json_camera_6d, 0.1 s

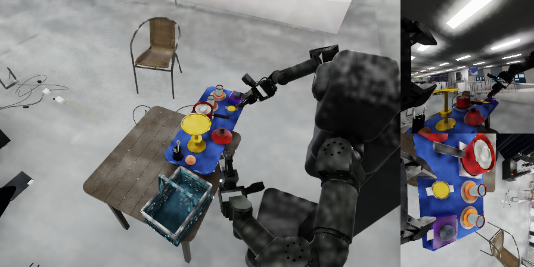R 239 -190 1466, -61 25 75, 45 -68 59, 82. L 96 89 985, -15 -87 48, -11 49 86, 82. Camera 1192, 0 -66 -75
{"right": {"position": [0.239, -0.190, 1.466], "rotation": [-0.655, -0.693, -0.301, 0.446, -0.676, 0.586], "gripper": 0.082}, "left": {"position": [0.096, 0.089, 0.985], "rotation": [0.983, -0.074, 0.170, -0.112, 0.494, 0.862], "gripper": 0.082}}

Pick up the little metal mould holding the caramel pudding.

{"right": {"position": [0.236, -0.181, 1.460], "rotation": [-0.654, -0.694, -0.301, 0.445, -0.675, 0.589], "gripper": 0.082}, "left": {"position": [0.097, 0.089, 0.985], "rotation": [0.983, -0.073, 0.169, -0.111, 0.495, 0.862], "gripper": 0.082}}
